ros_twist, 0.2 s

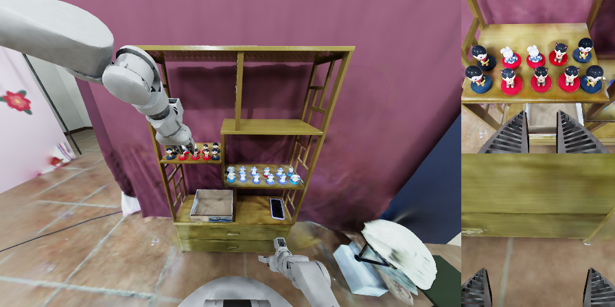R 427 -204 -71, 50 4 -86, 2 -100 -4, 119. L 531 206 537, 62 0 -79, -1 -100 0, 37. Base. Camera 33 25 784, 89 0 -45, 0 -100 1

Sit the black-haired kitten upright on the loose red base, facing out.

finished: true
